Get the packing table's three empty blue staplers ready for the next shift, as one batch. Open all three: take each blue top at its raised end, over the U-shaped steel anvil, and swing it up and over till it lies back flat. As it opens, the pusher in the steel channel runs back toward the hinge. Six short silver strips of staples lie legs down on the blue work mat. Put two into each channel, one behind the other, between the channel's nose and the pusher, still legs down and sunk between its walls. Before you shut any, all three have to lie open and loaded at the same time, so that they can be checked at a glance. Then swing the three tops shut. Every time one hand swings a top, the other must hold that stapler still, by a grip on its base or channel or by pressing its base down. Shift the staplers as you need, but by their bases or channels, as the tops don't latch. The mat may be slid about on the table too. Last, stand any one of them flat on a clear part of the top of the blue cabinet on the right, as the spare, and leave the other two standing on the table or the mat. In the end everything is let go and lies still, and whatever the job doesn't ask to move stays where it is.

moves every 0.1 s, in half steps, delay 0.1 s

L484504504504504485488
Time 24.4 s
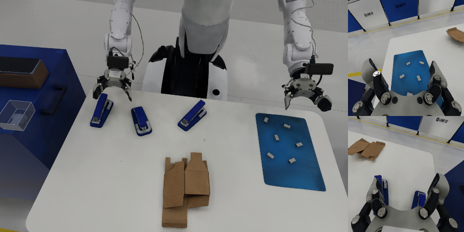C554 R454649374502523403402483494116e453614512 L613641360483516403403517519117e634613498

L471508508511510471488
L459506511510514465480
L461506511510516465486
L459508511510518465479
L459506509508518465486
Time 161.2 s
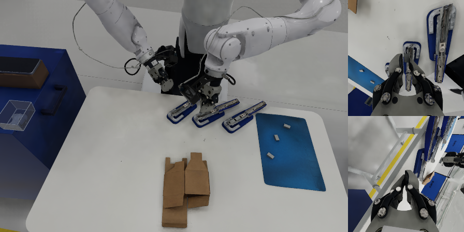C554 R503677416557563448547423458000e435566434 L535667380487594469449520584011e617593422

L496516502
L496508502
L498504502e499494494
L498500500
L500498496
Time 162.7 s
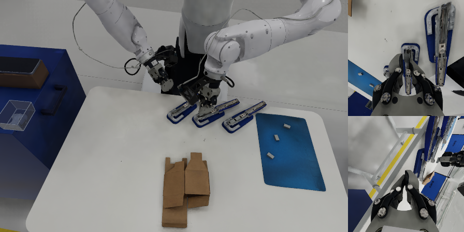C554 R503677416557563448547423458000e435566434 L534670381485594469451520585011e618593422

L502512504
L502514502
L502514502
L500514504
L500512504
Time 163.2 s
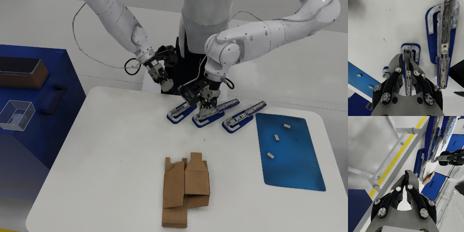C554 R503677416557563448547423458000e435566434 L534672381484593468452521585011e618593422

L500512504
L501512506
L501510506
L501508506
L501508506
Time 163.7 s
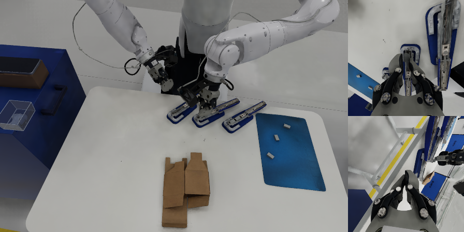C554 R503677416557563448547423458000e435566434 L534673381484593468452521585011e617594423

L501508506
L503506506
L502504504
hold
hold
hold
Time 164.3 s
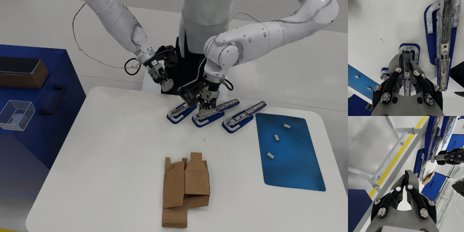C554 R503677416557563448547423458000e435566434 L534674381484594468453521586011e617594423

L500498498500500500514
L500498498500500500507
L500500498500500500505
hold
hold
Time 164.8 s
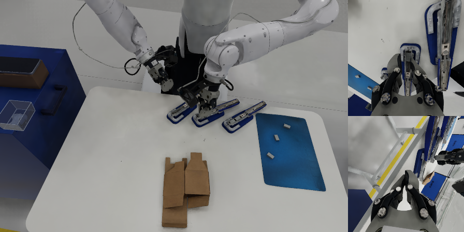C554 R503677416557563448547423458000e435566434 L534674381485594468453521586018e617594423

hold
L500484500
L500468500
L524458495496510500500
L545458489492518503500
L567470486492520501505
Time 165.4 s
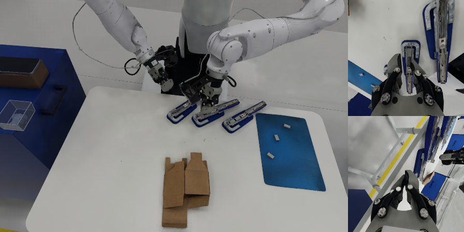C554 R503677416557563448547423458000e435566434 L537669382483594469457521588017e622591423

L569480490492520501505
L567486490492518501500
L567490490492518499500
L569492490494520499500
L573492491494520499500
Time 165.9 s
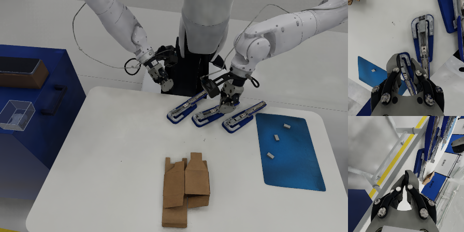C554 R503677416557563448547423458000e435566434 L554666380477592468473526593022e639585427

L549492492496512498500e539488526
L547496492498512498506e535490526
L556496493498518498506
L579498489498520496500
L547496492498512498500
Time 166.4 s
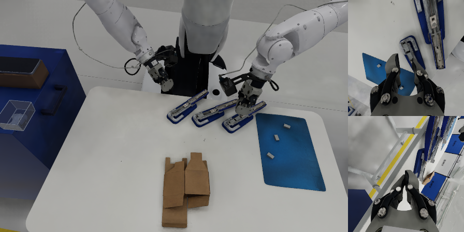C554 R503677416557563448547423458000e435566434 L567665379474592469486528595027e649580433

L549498490500512496500
L558498493503518496500
L581500486503518492500
L551498488500512496500
L549500490503512496500
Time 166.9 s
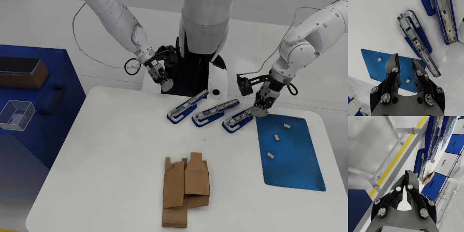C554 R503677416557563448547423458000e435566434 L582666378473593476503526596027e656574437

L560502493507520495500
L579502485507520491500
L579504485509520491500
L575506487511520493500
L571506486511518493500
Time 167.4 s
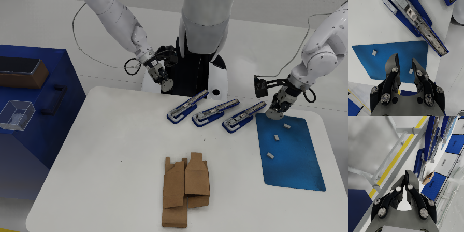C554 R503677416557563448547423458000e435566434 L599667377475596489523517596027e659570439

L567508488511518493500
L557508489511518495500
L549508490509514495500
L529504490506508497500
L519506494506506497500e487478475
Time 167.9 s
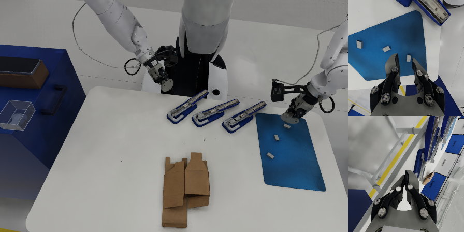C554 R503677416557563448547423458000e435566434 L613670376479598501537507593027e657569436

L520510496506508497500e482474470
L525508493503510496500
L521508493504508498500
L511506495
L507508495502502500500e486486482
